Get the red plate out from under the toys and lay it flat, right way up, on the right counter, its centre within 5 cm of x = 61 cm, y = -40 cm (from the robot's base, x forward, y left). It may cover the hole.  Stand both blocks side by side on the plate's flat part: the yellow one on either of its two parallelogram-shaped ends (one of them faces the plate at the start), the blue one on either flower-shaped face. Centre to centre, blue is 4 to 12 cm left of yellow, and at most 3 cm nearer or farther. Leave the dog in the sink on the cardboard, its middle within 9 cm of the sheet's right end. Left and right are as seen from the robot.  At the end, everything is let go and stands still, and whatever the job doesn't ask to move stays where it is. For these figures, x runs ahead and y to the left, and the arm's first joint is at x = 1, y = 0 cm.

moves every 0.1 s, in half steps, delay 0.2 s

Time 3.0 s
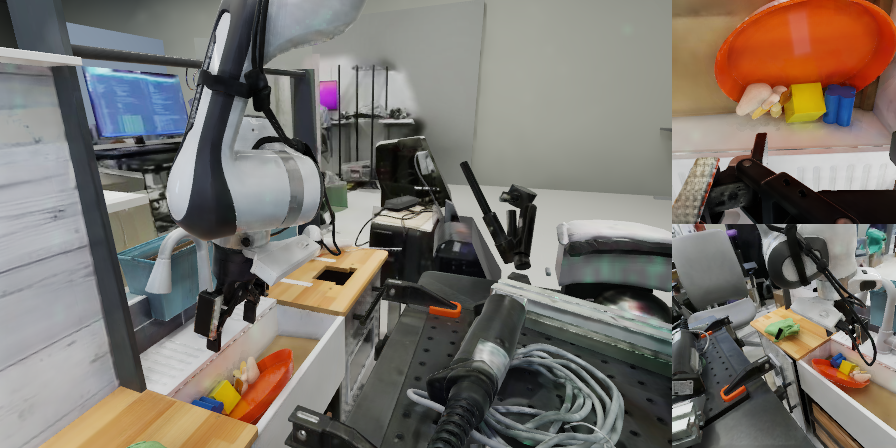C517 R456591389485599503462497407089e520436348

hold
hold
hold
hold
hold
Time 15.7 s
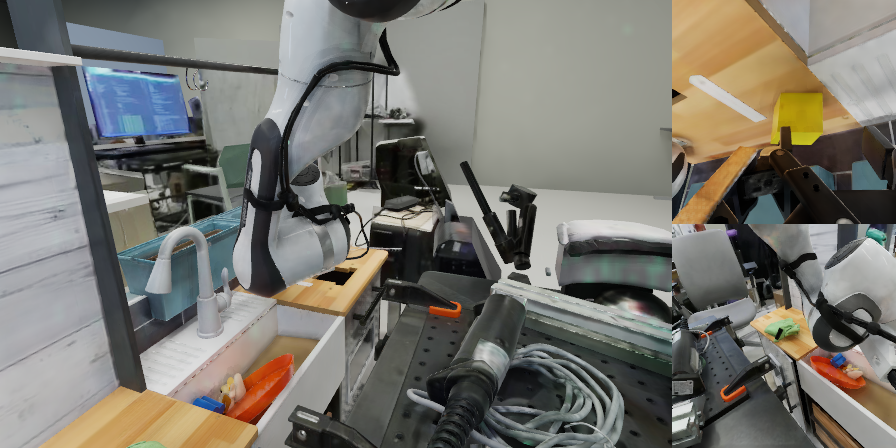C517 R459590443469580551419506442057e521461357

R524490319443440499500
R523496324443440499500
R507514337450446500500
R491532350454450501500
R470552386466462504500
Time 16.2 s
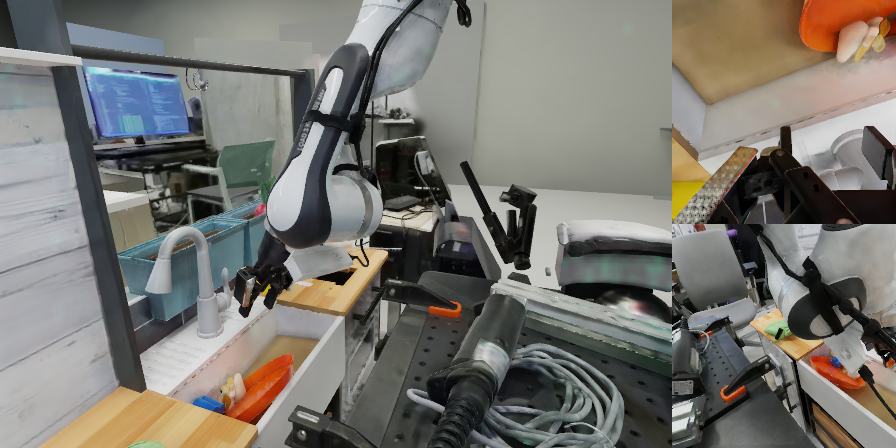C517 R461591411461592508443482420057e542446375

R451568415475474505500
R449568454484484506500
R452560482491492506500
R463542512497498505500
R476526530
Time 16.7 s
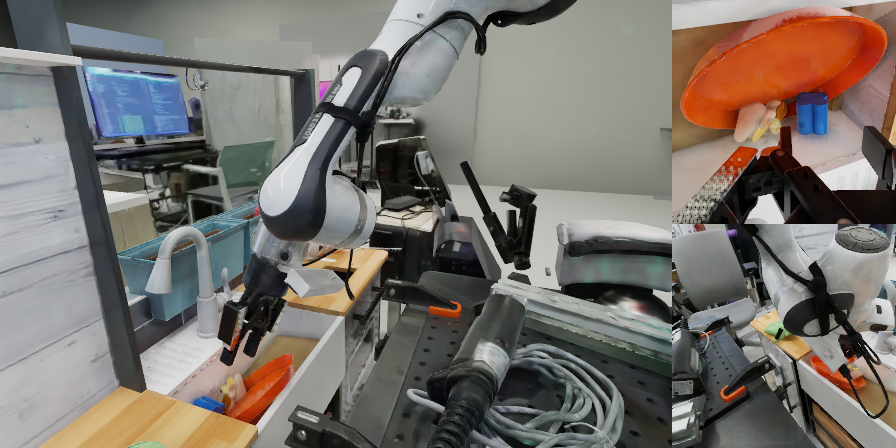C517 R458598385464591477463464415057e551453382

R485514538502504504500
R488508540504504505500
R489508538504504505500
R490508537504504505500
R493508532
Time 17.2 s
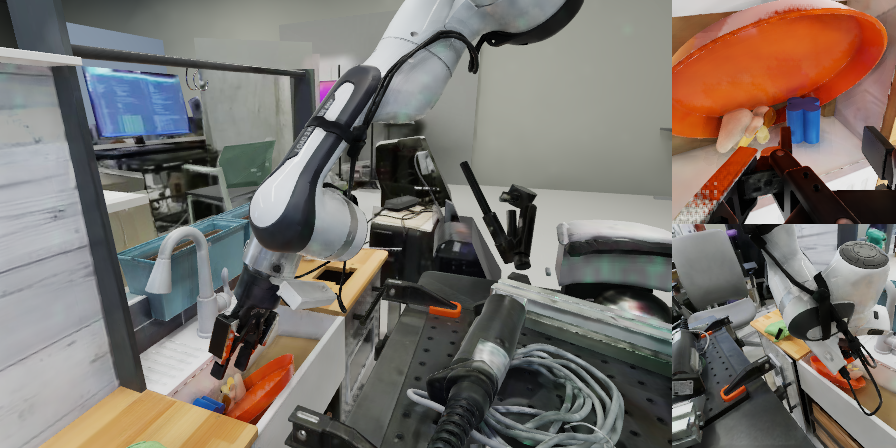C517 R455601384464590475464462415057e550458382

R497506522
R498504511
hold
R497498498
R498496496
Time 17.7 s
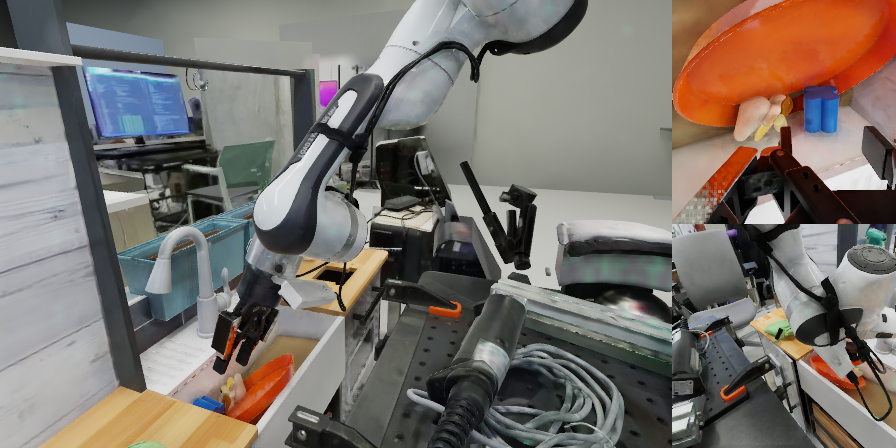C517 R455603388462589477464462415057e551461383

R499496497
hold
hold
hold
hold
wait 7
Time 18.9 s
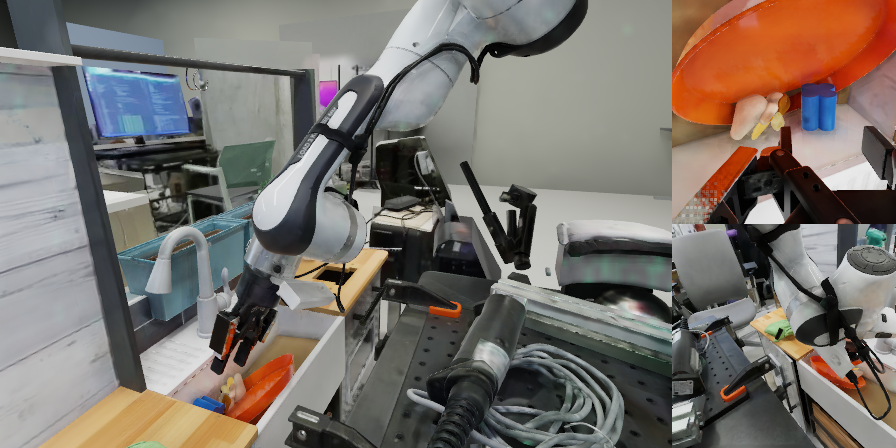C517 R454603388461589477464462415056e551461383

hold
R503498502
hold
hold
hold
hold
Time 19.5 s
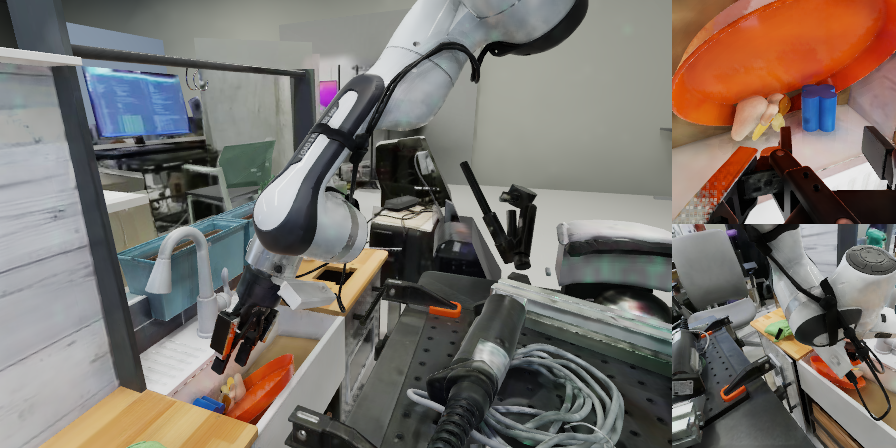C517 R454602388461589477464462415056e551461383

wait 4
R491520492500496500500
R482538483500492500500
R474556478500490500494
R465572477500490500494
R462576482499492502500
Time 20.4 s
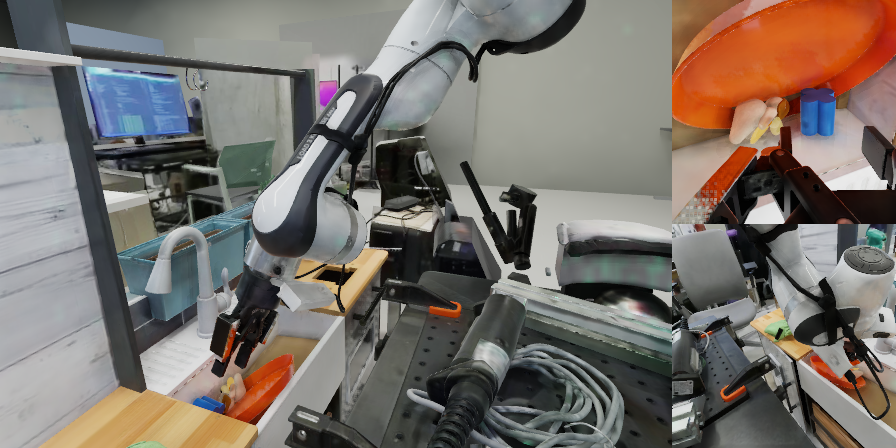C517 R454604386463590477465463414055e549462382

R464578489499494502500
R470570495
R475562498
R478552500
R480546501
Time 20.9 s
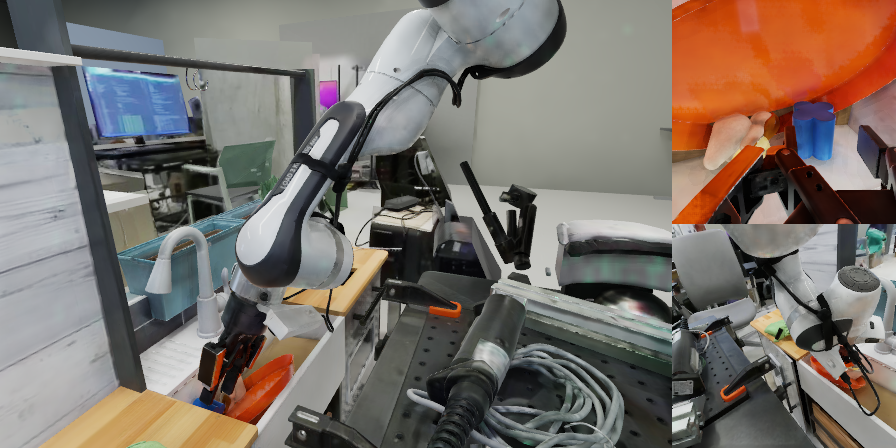C517 R449614382464590476466464413050e544470380

R484538502
R489530502
R493526503
R496522502
R498520503
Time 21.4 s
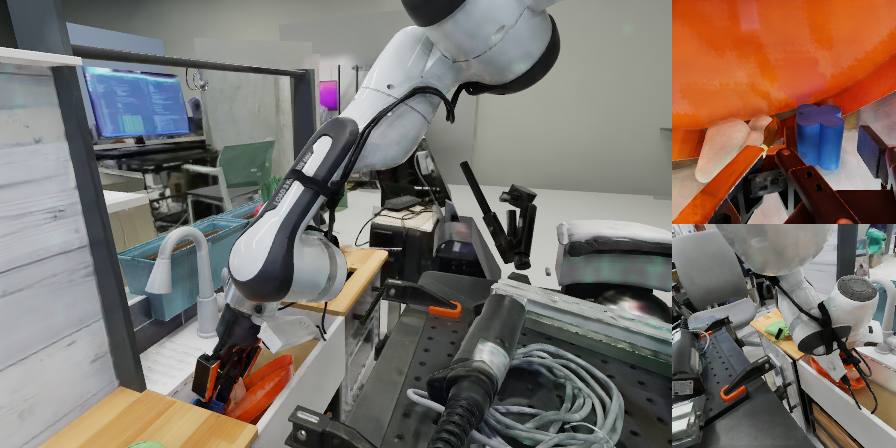C517 R447617381463590477466464413050e543474379

R497520501
R497518501499498502460
R496512499499498502460
R495506497499500502460
R495500497499500502463
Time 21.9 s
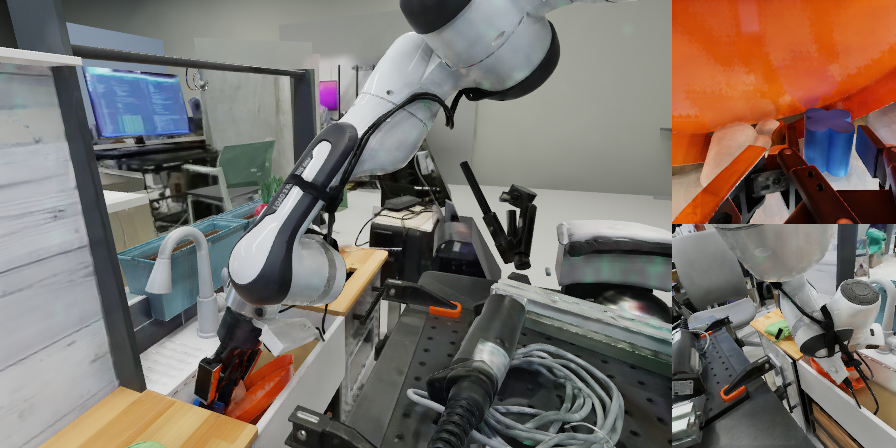C517 R448619382464590476468464413038e543476378

R494496498499500502465
R496496499499500502465
R496496499499500502465
R496496499
R496496499
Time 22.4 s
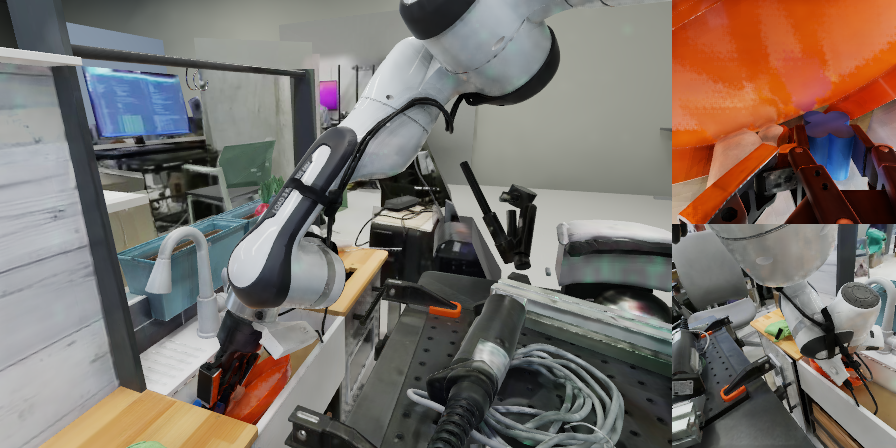C517 R448620382464590475468463413036e543477378

R496496499
R496496499
R496496499
R496496499
R496496499
R496496499
R496496499
R496496499
R497496501
R497496501
R503468502505502496490
R509440504508504491490
R521402502512508482490
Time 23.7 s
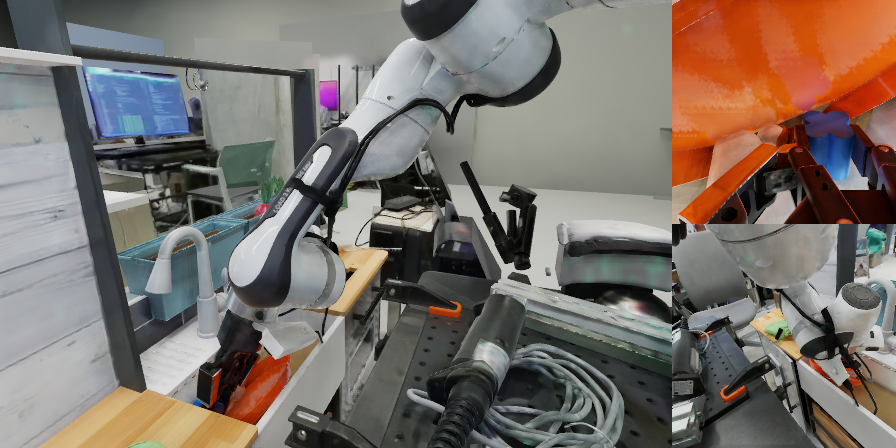C517 R447620382464590475468463413036e543476378

R532368502515512474490
R547360490498524463490
R559360479480534453490
R569378469462542449490
R575398463452546449490
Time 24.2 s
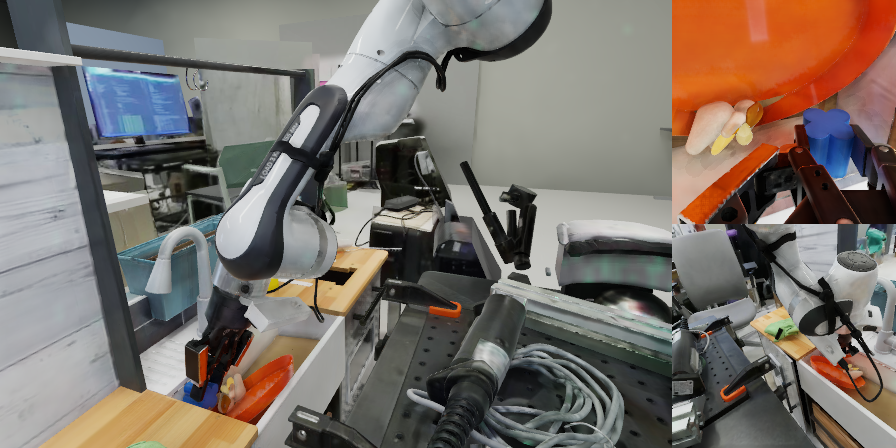C517 R447604379472593475458465416035e539461376

R577418455447548450490
R576432450444550451490
R569442450442552450490
R559444450442552450490
R548452453443550453490
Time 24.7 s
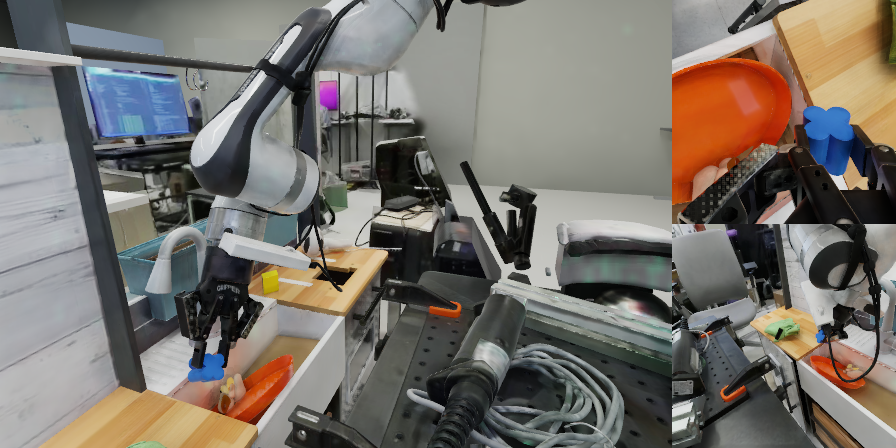C517 R454588370487585449428457446035e542448376

R540458454443550453490
R530476450443550453490
R523494451443550453490
R514518447441550451490
R506538447440550453490
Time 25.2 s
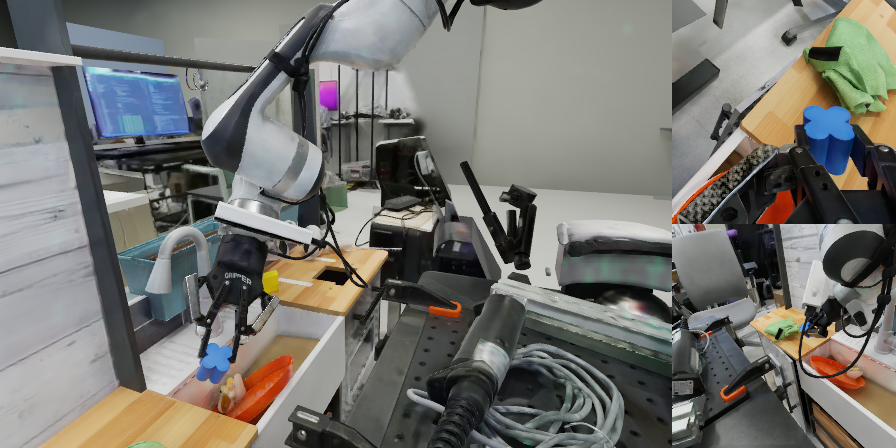C517 R459579360488565425408465484035e545452378

R503560452443546455490
R503576459448542459490
R505576477464528467490
R508570491479516477490
R509552504489508483490
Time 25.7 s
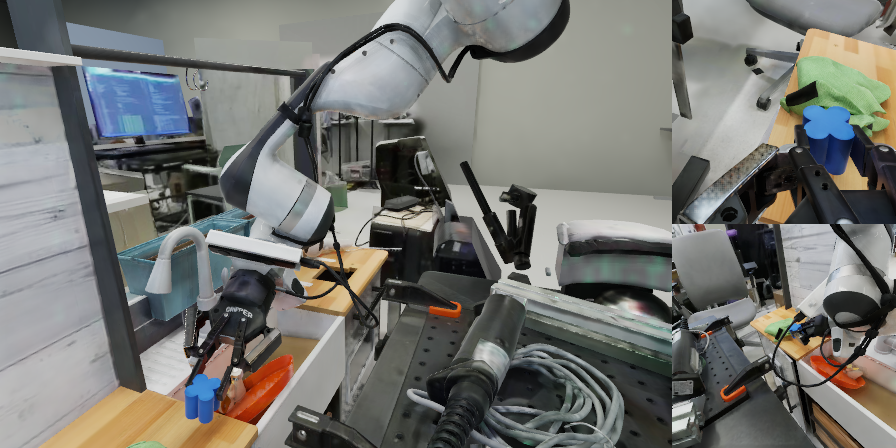C517 R458586349478540411403485518035e546466380

R511538509495504485490
R512524508497502486490
R516516505498500484490
R518512502500498486490
R521512502500498486490
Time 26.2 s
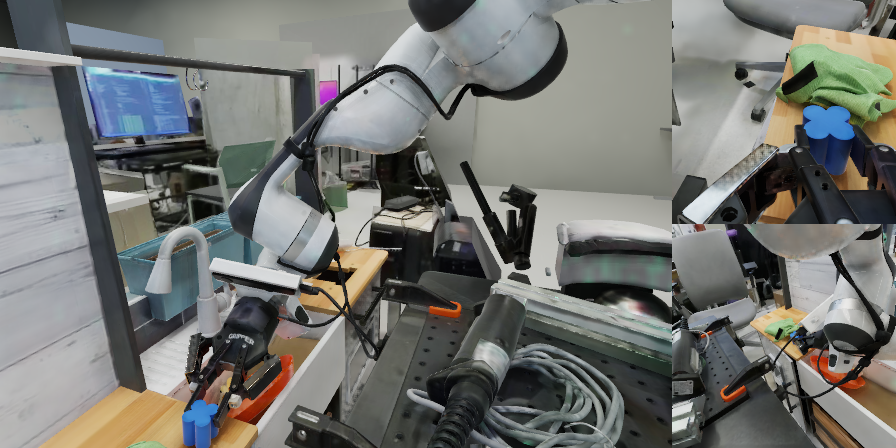C517 R457592350475537410403487522035e545475380

R521512502500498486490
R523512501498500484490
R521510502499500487490
R513506502500500493490
R509500501
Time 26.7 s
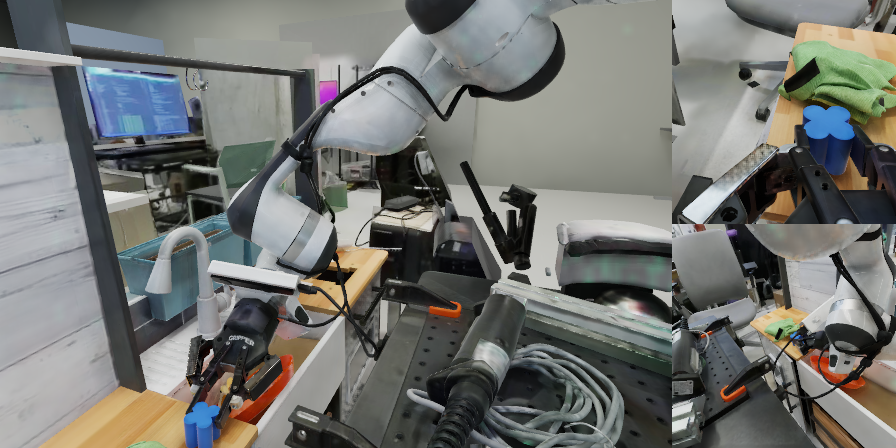C517 R458594350477537410403492522035e545476380

R504496501
R502494501
R502494501
R501496498
hold
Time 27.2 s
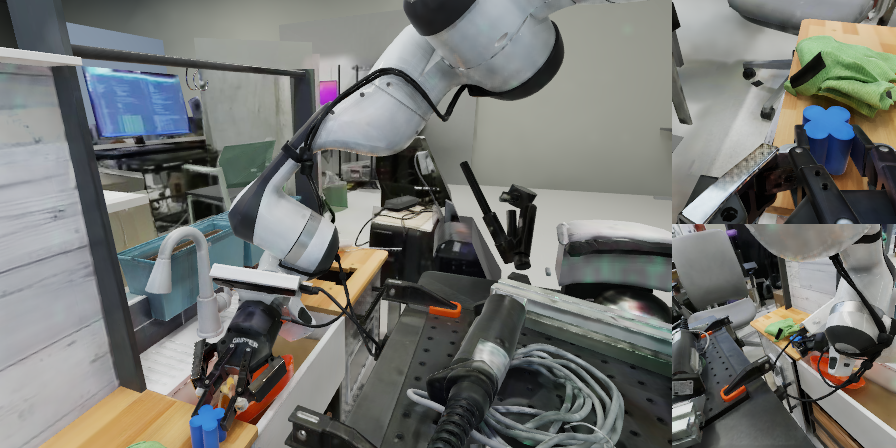C517 R459594350477538410403494522035e544476379

R502500497
R505500496
R504500498
hold
hold
hold
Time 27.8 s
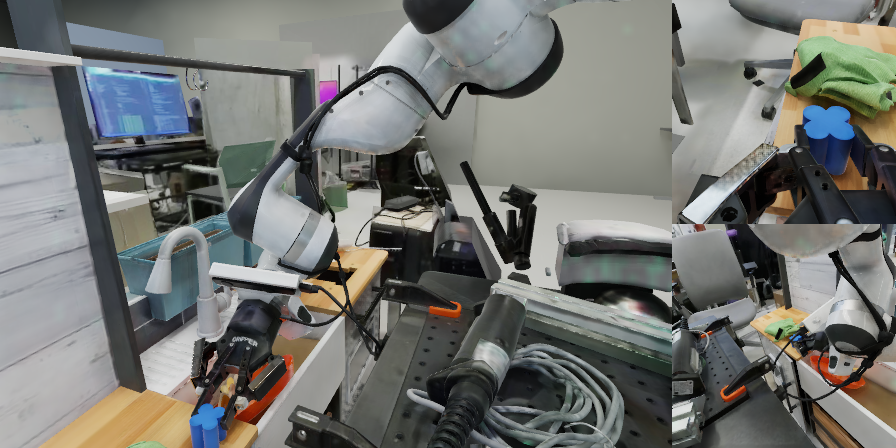C517 R459594350478538410403494521035e544475379

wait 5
R500508500
R502516501
R500516500
R498514499
R497512498
R495512497
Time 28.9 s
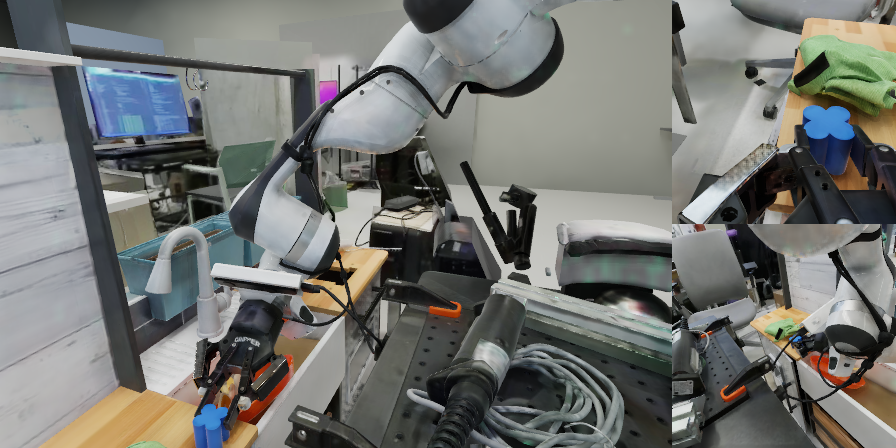C517 R460594350478538410402494521035e544475379

R495512497499500502518
R495512497499500502518
R494510498499500502518
R493510500499500502511
R492508502
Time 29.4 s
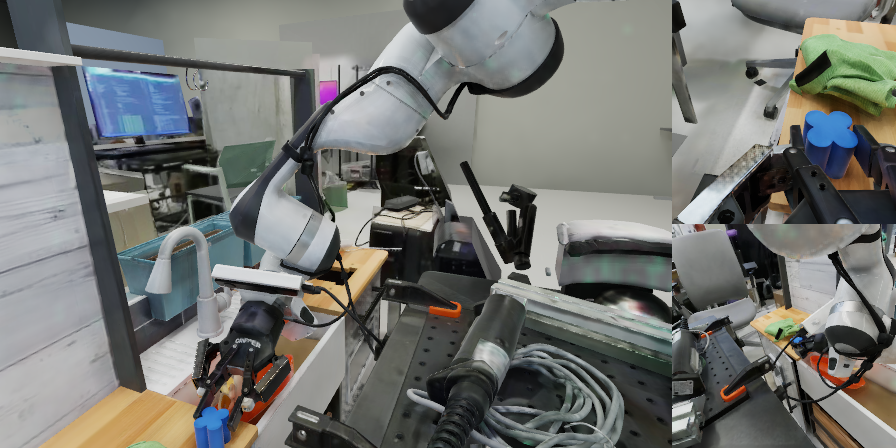C517 R461595350478538410402494521046e544475379

R492504504
R493502503
R496498499
R498496499
R501496498
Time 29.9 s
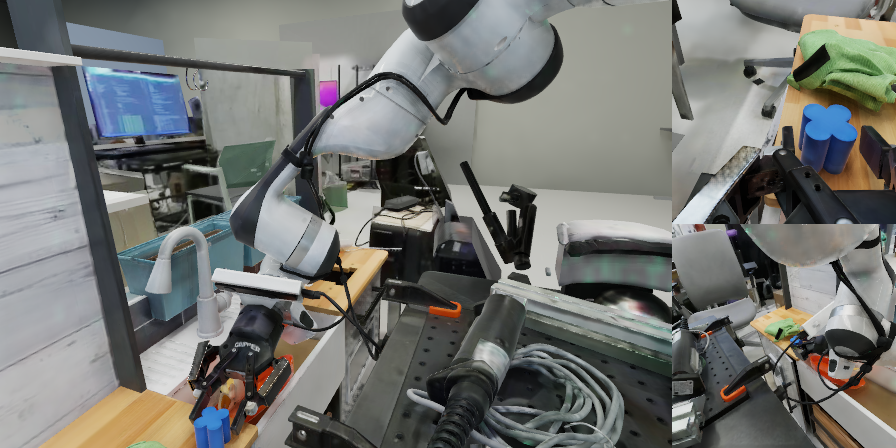C517 R460596350478538410403494522053e544477379

R501496498
hold
R507478519
R511458538
R517450561520490499500
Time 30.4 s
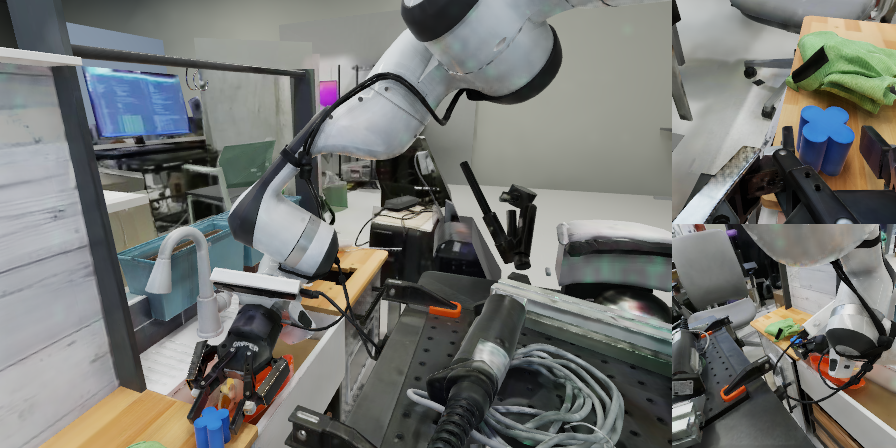C517 R459596350478537410402493521053e543476379

R521448576542478499500
R525462574563466496500
R527478564575458495500
R527494549584452493500
R532504543585450494500
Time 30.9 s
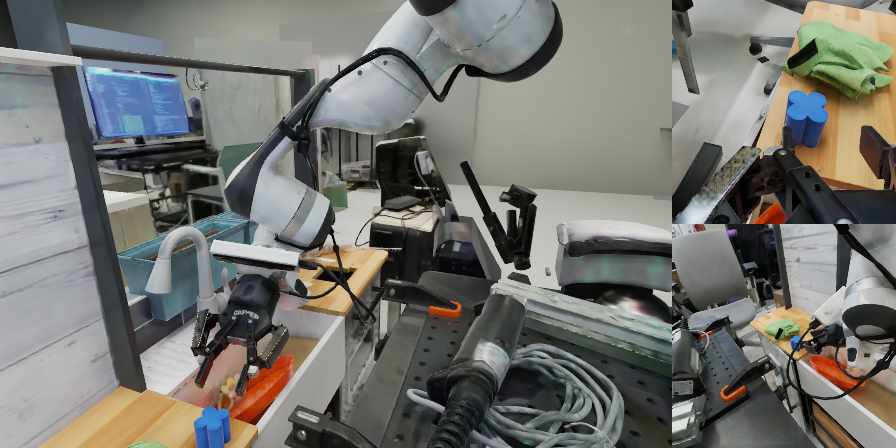C517 R459590363486554417401489510053e541467377

R533508544585450494506
R535508549584450496506
R531506554582450499508
R526506555580448502500
R517506554576446505507
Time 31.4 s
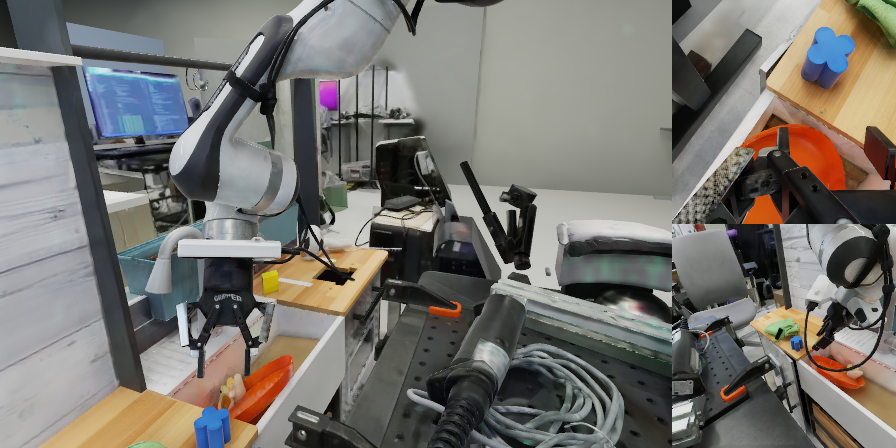C517 R459593370506586448403493477060e531451367

R512508551574444508500
R501512549568440509509
R492516545564436511505
R482522541559434512510
R476526539555432515505
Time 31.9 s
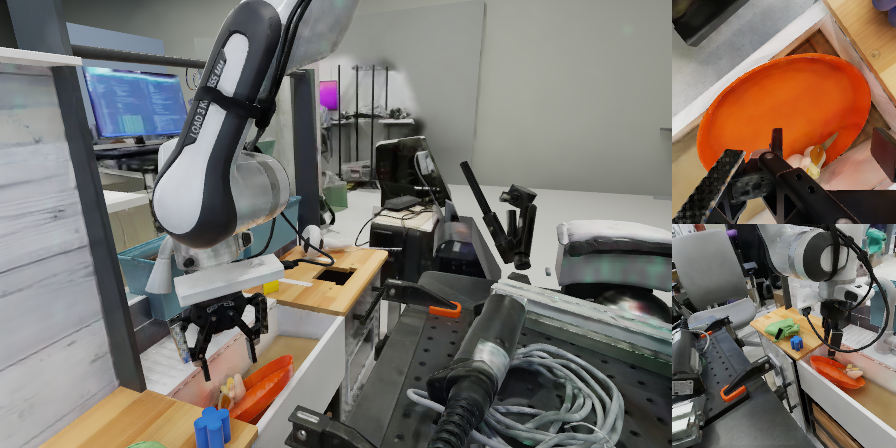C517 R458599381512599500420510441073e519445350

R475530531548436515510
R475534527542440513506
R482530517529454510506
R486524510522464507500
R491514503513478506500
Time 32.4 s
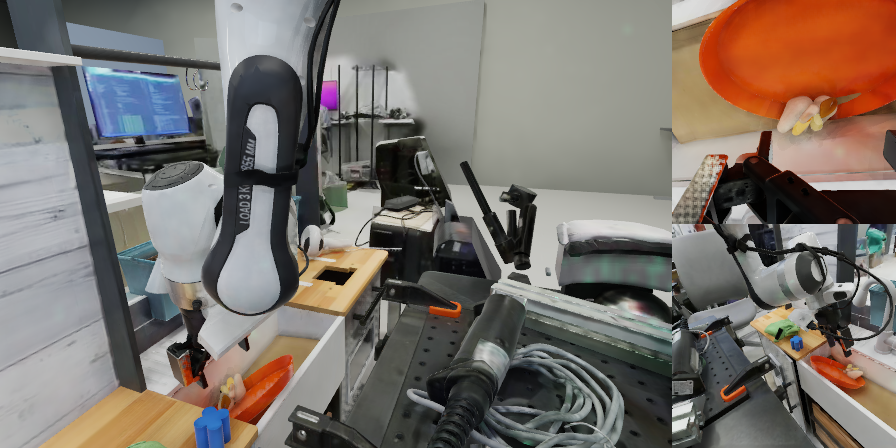C517 R453603388500595531443525422083e510449335

R493506503507486504500
R494500498502492504500
R495498497499494504500
R498498496499496504500
R499500494
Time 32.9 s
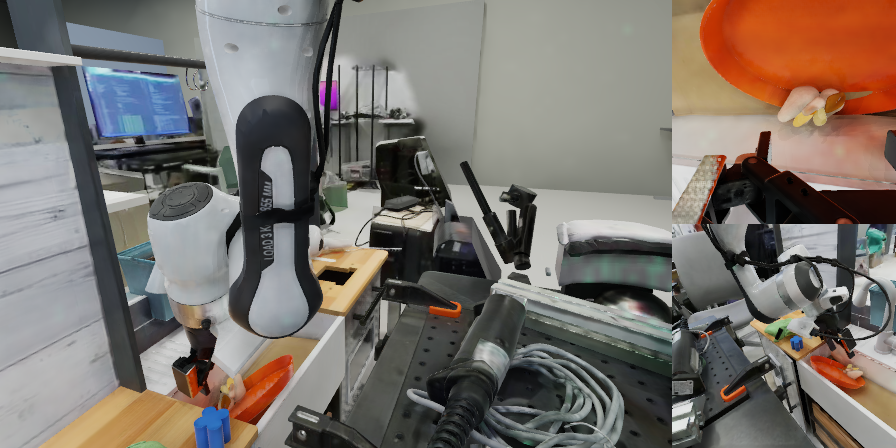C517 R452605389495592538452531418084e507454328

R502502494
R504502493
R506502494
R505500496
R504498498
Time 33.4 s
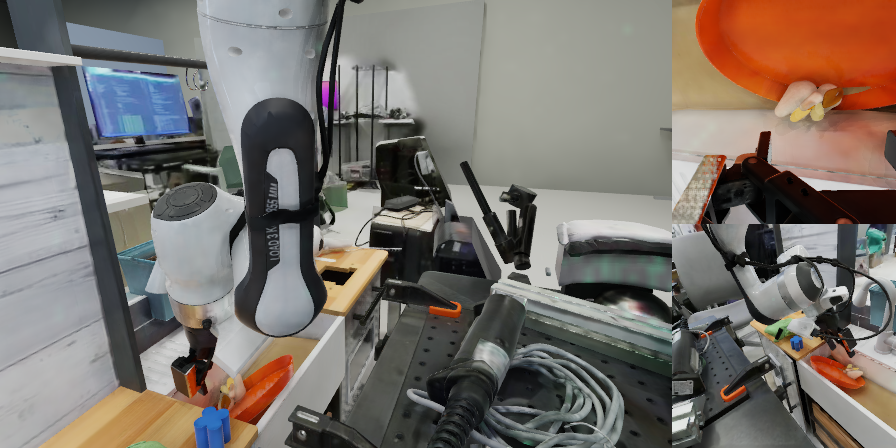C517 R451606389492592538453530417084e507455328

R503498499
R503496499
hold
hold
hold
R499496497
R499496497
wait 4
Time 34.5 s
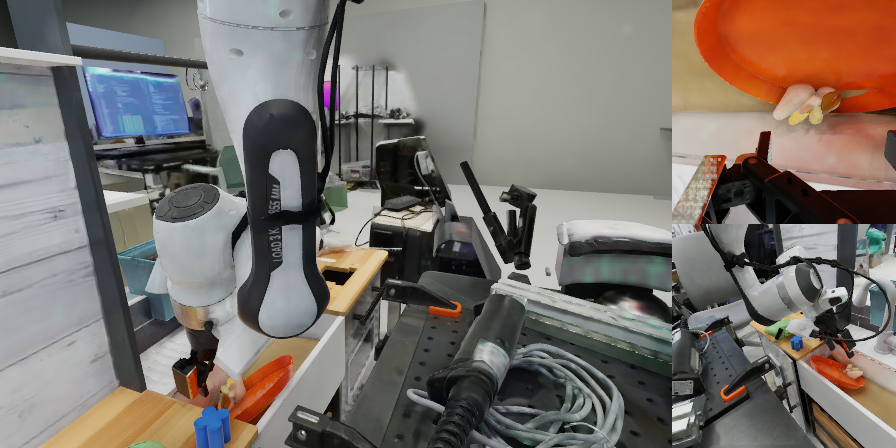C517 R452605388492592538453530417084e507455328

hold
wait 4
R504518512492482497500
R508536524486464496500
R507556536480450494500
R501570549476446496500
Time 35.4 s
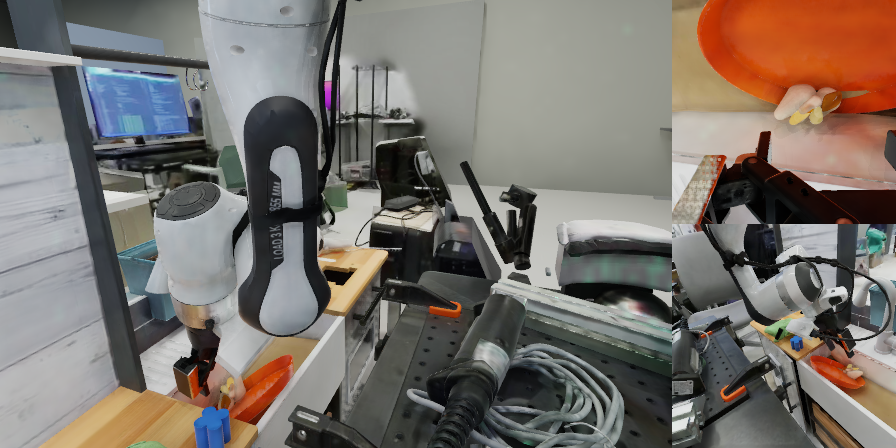C517 R453606388493593536458530414084e508455332

R489574550482460502500
R479580543489474505500
R472576527495486504500
R466572511498490503500
R468564505501494503500
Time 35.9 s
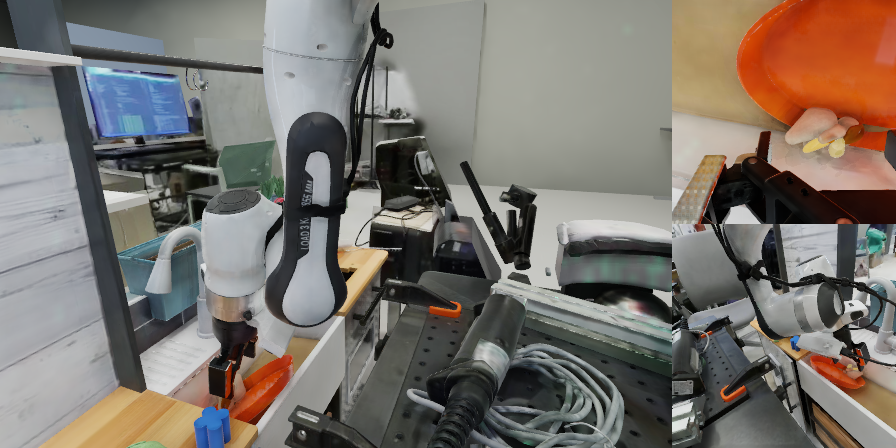C517 R456615396488596524478521405084e515461350

R473556511
R482542517
R486532517
R490524515
R493520514
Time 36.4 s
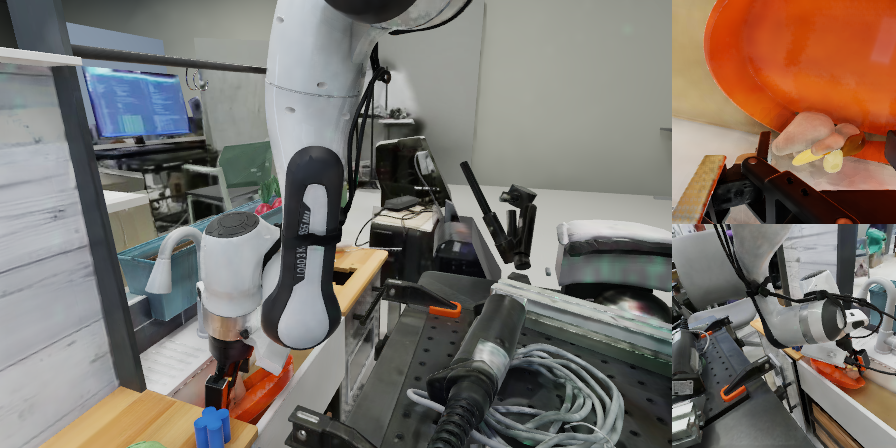C517 R453622395487596523480520404084e515468351

R494518513
R495518511
R496514507499500502460
R496508502499500502460
R498504499497500501460
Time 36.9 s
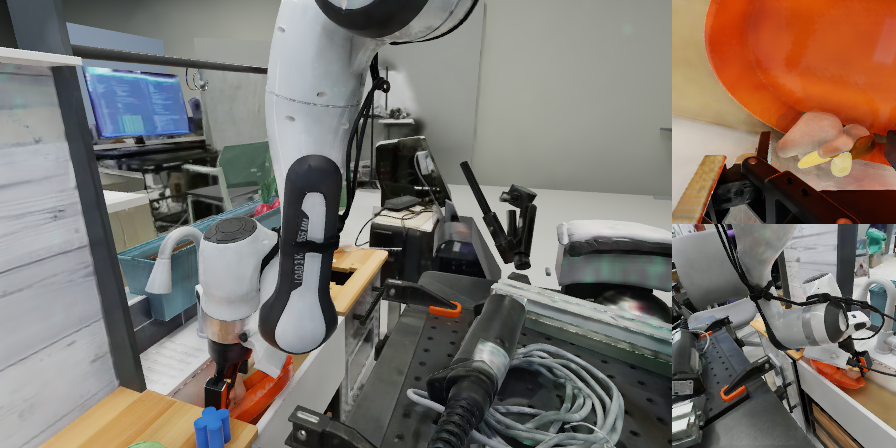C517 R452624397487596524481521404081e515471352

R502502497498500499460
R504500498498500499460
R505500496500500500460
R505500496500500500460
R505500496500500500460
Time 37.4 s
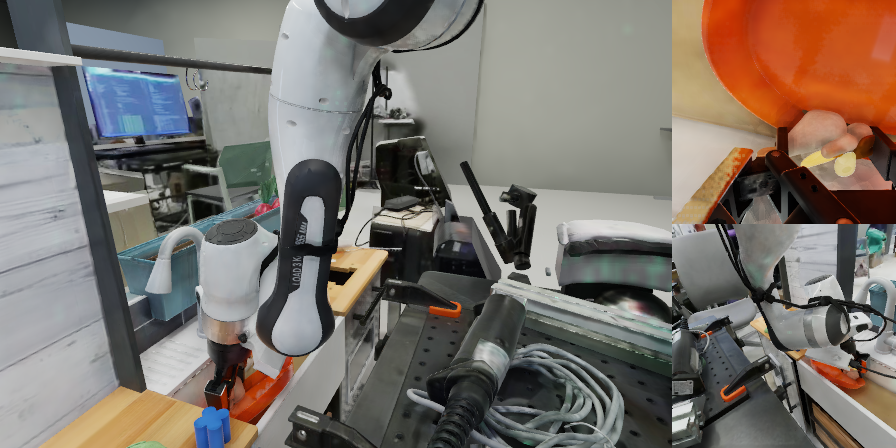C517 R451624397486596523481520404061e516472353

R505500496
R504500498
R504500498
R504500498
R504500498
R504500498
R504500498
R504500498
R504500498
R504500498
R504500498
R504500498
R504500498
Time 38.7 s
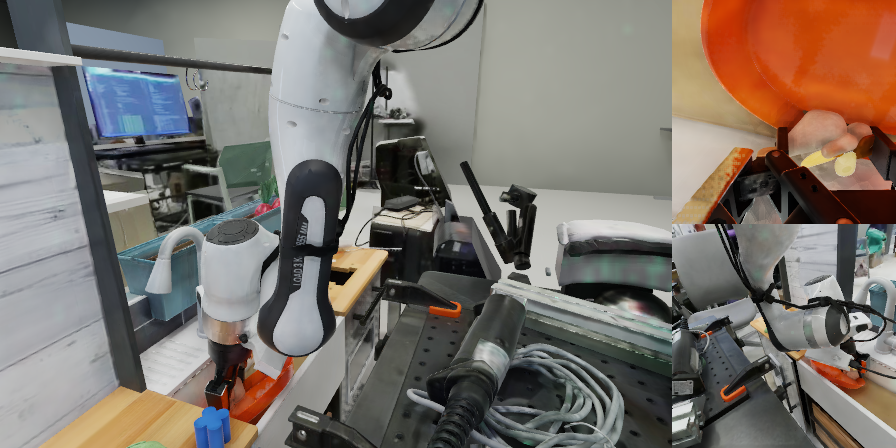C517 R452624397486596523481520404061e516471352

R504500498
R507472493
R510444488
R518408488499504497490
R518374490501510498490
R533378529501530498490
R551396565502550497490
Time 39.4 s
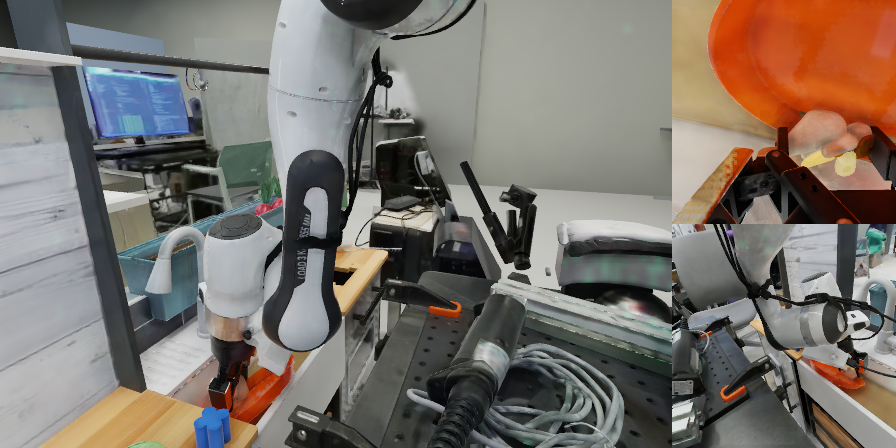C517 R454619395487596523481520404061e516466352

R570428594501566496490
R578456611502572494490
R577474616501576496490
R572482619501578496490
R558508608502576497490
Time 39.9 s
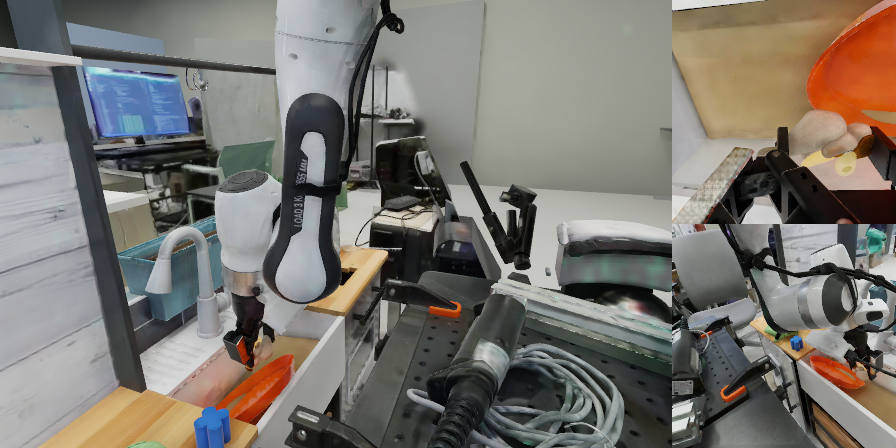C517 R467608411499596527448523418060e517455353

R545532599502576497490
R520566568504560498490
R500594540503544499490
R483592525503526502490
R475578520503514502490
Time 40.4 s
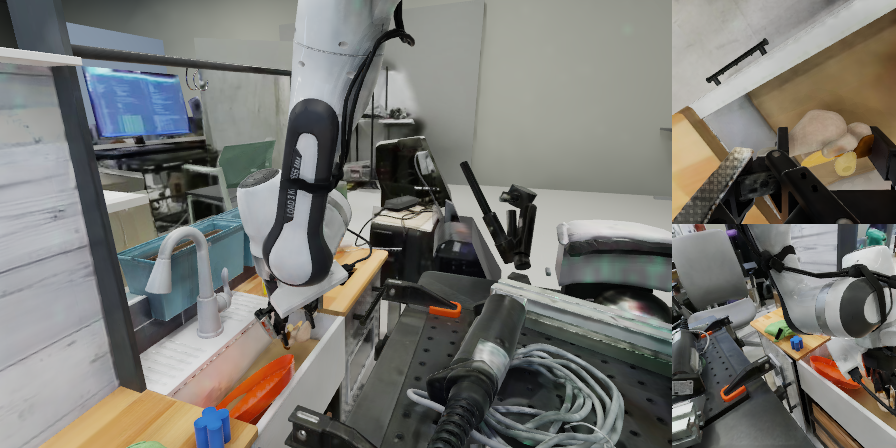C517 R481614425515596525419526447060e520460358

R471552522503506502490
R470530523
R472512525
R473502523
R476496522
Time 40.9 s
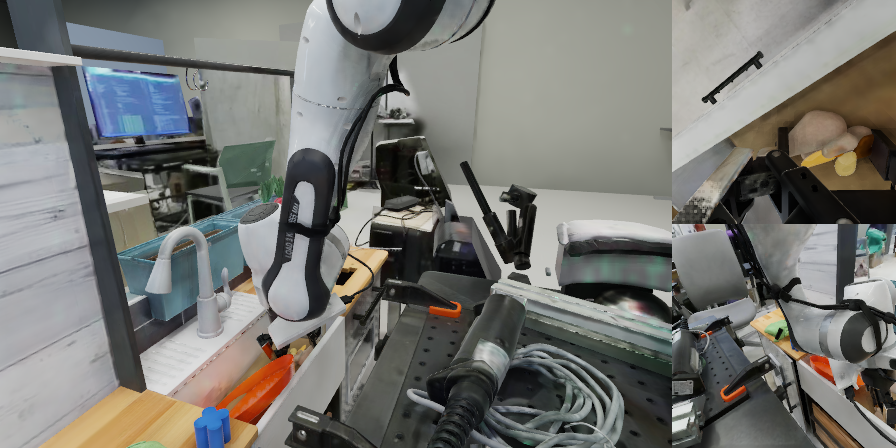C517 R481625424515596524417526450060e520472358

R478496519
R481496518
R482498517
R483498515
R486500510
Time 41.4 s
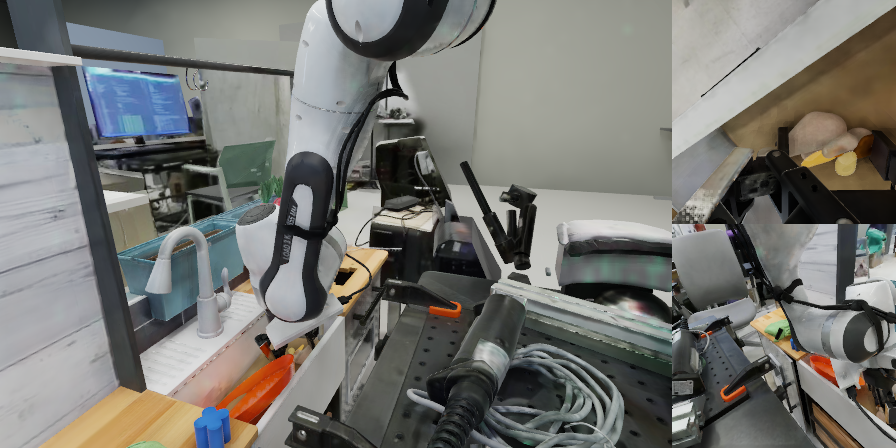C517 R480625426516596525417526451060e520473358

R492500504
R496502499
hold
R501500496
hold
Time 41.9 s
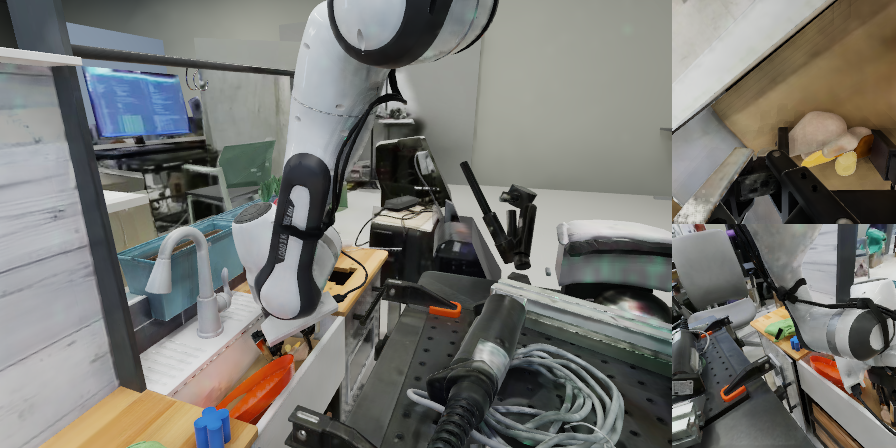C517 R478625428515596525416526452060e521474359

hold
hold
hold
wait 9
R501498498500502500518
R501496498500502500518
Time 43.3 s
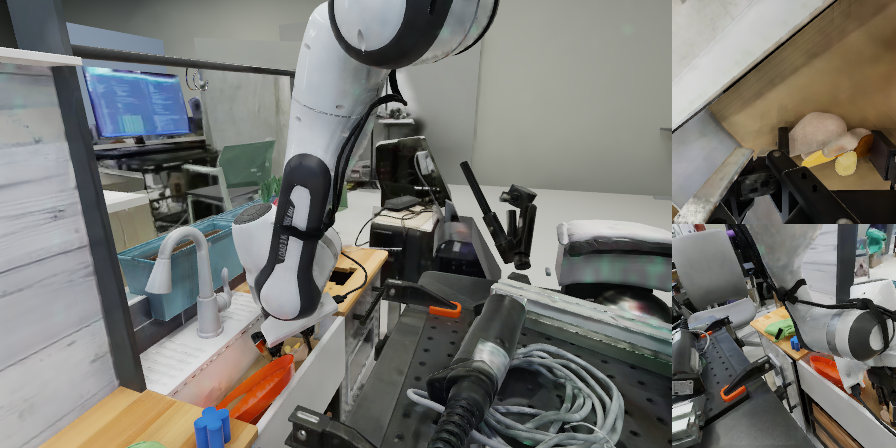C517 R478625427515596525416526452060e521475359

R501496498500502500518
R500496500500502500512
R499496502
R497496501
hold
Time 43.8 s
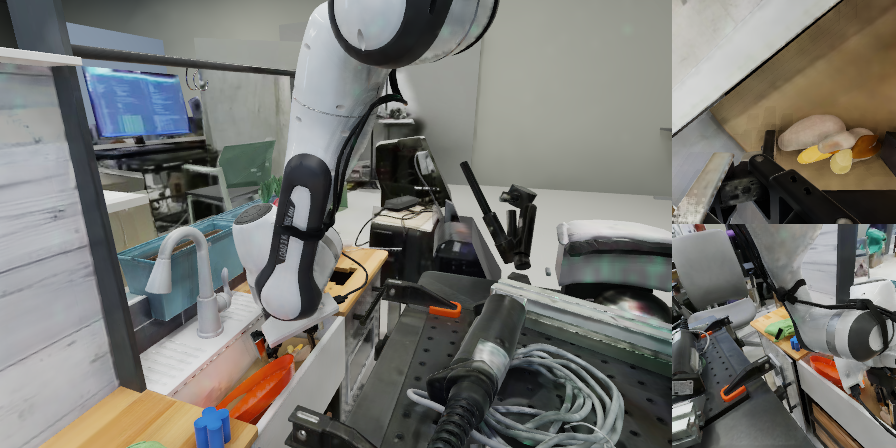C517 R478625427515596525416526452078e521474359

hold
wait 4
R498470499
R498440499
R498398496
R500366493
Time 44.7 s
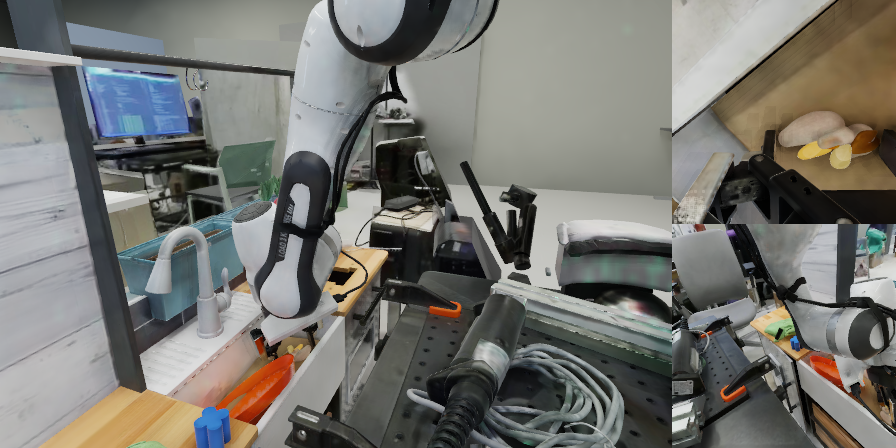C517 R478624427515596525416526453078e521472359

R505352467497514501493
R511348440497528501493
R515368405495552504484
R517390377493570507490
R518406363493580507481
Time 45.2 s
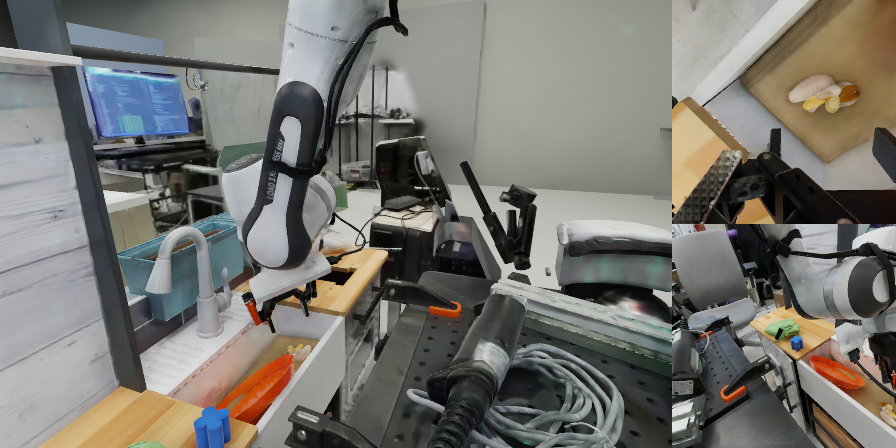C517 R476600423516596523410524463068e520451355

R517416362492584509489
R514428363493586510482
R510436365495586511491
R504462374496578509488
R498484379496570509500
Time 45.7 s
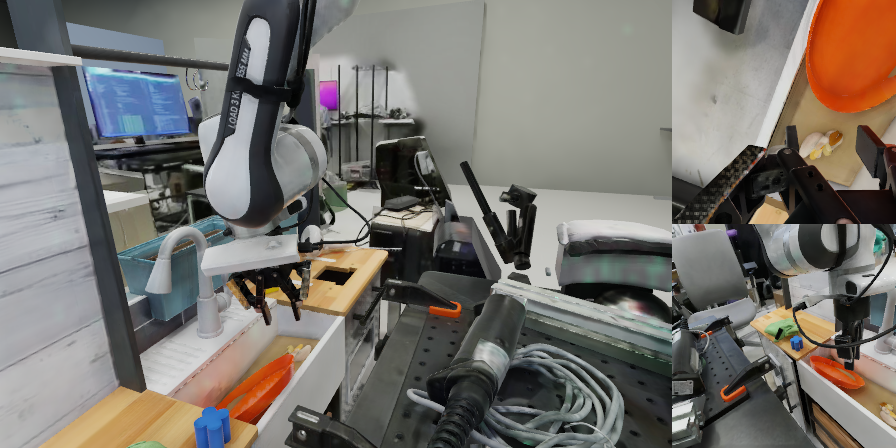C517 R476587399519598509402519507044e520434344

R494498407497554508495
R493506435498542506500
R489504473503526507500
R486500500503516507500
R483498515504508508500
